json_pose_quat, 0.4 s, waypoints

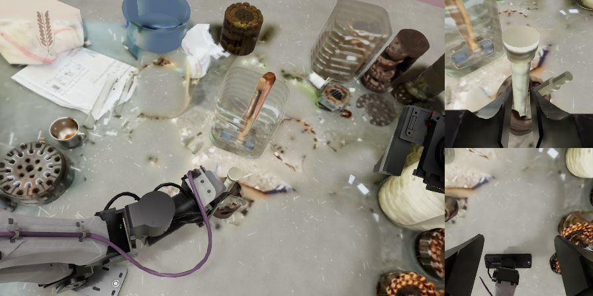R 279 -282 314, 48 -1 -88, -2 -100 1, 86. L 232 -8 117, 78 -62 -12, -63 -78 -1, 22. Camera 0 17 709, 49 0 -87, 27 -95 15
{"right": {"position": [0.279, -0.282, 0.314], "rotation": [0.005, 0.969, -0.008, 0.246], "gripper": 0.086}, "left": {"position": [0.232, -0.008, 0.117], "rotation": [0.218, 0.704, -0.250, 0.628], "gripper": 0.022}}

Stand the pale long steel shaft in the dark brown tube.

{"right": {"gripper": 0.087}, "left": {"position": [0.236, -0.007, 0.118], "rotation": [0.226, 0.684, -0.228, 0.654], "gripper": 0.000}}
